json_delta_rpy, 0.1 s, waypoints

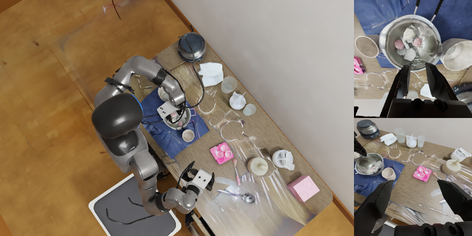R 163 -273 205, 75 32 -58, 37 -93 -3, 82. L 243 3 110, 0 -1 -100, 10 99 -1, 27. Camera 81 -214 1182, 12 17 -98, 80 -60 0

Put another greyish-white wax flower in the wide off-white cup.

{"right": {"position": {"x": 0.0, "y": 0.0, "z": 0.1}, "rotation": {"roll": -0.1, "pitch": 0.0, "yaw": 0.0}}, "left": {"position": {"x": 4.7, "y": 26.0, "z": -2.2}, "rotation": {"roll": 0.1, "pitch": 0.0, "yaw": 7.9}, "grip": 0.17}}
